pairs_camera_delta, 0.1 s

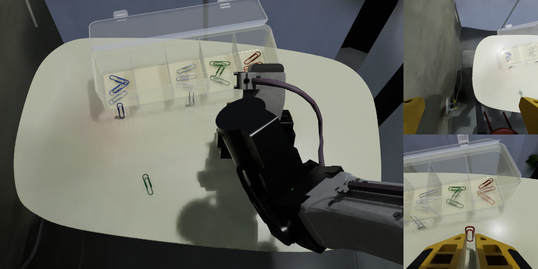R 64 -38 721, -9 -54 84, 100 -2 9, 7. L -272 -102 449, -2 -12 99, 100 1 2, 94. Camera 704, 2 -37 -93

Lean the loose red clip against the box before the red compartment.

R: position x=+4 y=-8 z=+11 rotation rx=+4.6 ry=+1.2 rz=-7.9 grip=-3 | L: position x=+0 y=+0 z=+0 rotation rx=+0.1 ry=+0.0 rz=+0.0
